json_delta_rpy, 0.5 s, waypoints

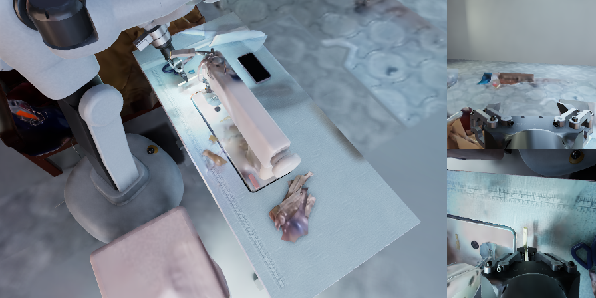R 329 -148 52, 10 -37 -92, 25 91 -34, 6. L 536 218 202, 95 -14 -29, -15 -99 -1, 102. Camera -165 -776 945, 35 31 -89, 65 -76 -1

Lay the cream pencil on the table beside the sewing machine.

{"right": {"position": {"x": 30.9, "y": -23.3, "z": -40.3}, "rotation": {"roll": 1.1, "pitch": -1.4, "yaw": -5.6}, "grip": 0.00}}
